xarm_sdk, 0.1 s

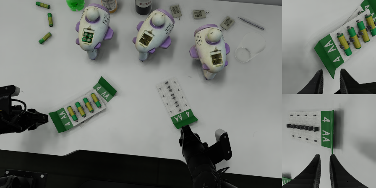R 202 -151 77, 62 17 -77, -66 -40 -63, 10. L 193 267 104, 24 -37 -90, 15 -90 41, 20. Camera 101 -30 863, 25 3 -97, 12 -99 0
right.set_servo_cartesian([201.8, -151.4, 76.9, -140.6, -7.8, -65.1])
right.set_gripper_position(86)
left.set_servo_cartesian([192.9, 266.9, 104.2, 155.5, -9.2, 13.5])
left.set_gripper_position(165)

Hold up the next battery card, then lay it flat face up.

right.set_servo_cartesian([202.0, -151.3, 77.1, -140.6, -7.8, -65.1])
right.set_gripper_position(84)
left.set_servo_cartesian([168.5, 266.8, 88.8, 146.2, -3.8, 26.3])
left.set_gripper_position(162)
